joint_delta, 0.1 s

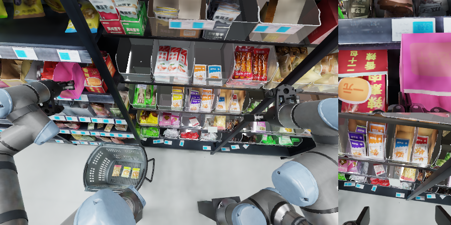R joints -72 -54 -112 -78 81 15, 378 -370 1104, 47 -2 -88, 1 -100 2, 88. L joints -49 -83 -107 -37 52 -147, 613 453 1118, 81 -10 -58, 12 99 0, 5. Camera 114 27 1622, 51 -5 -86, -7 -100 1

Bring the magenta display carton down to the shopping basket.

L622639417362421628495
